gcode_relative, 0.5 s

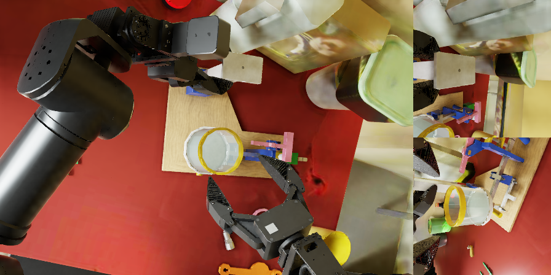R 426 28 194, 57 43 -70, -61 79 -1, 92. L 575 71 169, 18 -85 -50, -98 -21 -1, 30. Camera 366 336 868, 12 -35 -93, 28 -89 37

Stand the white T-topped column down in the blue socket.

T1 G91 G1 X0.0 Y0.0 Z0.0 A0.0 B0.0 C0.0 S92.4
T2 G91 G1 X-0.7 Y0.7 Z-3.4 A0.0 B0.0 C0.0 S0.0
